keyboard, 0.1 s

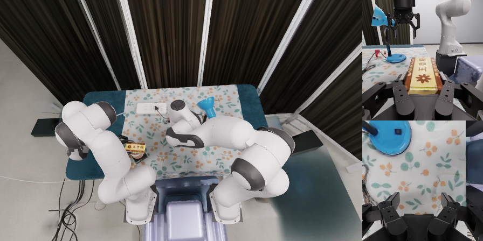R -18 1052 505, 0 100 0, -8 0 -100, 73. L -308 1088 447, 98 17 -8, -8 1 -100, 52. Camera 1229, 0 86 50, 100 0 0

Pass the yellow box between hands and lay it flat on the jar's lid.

R> d11 f7 w3 i1 e2 x23 L> z32
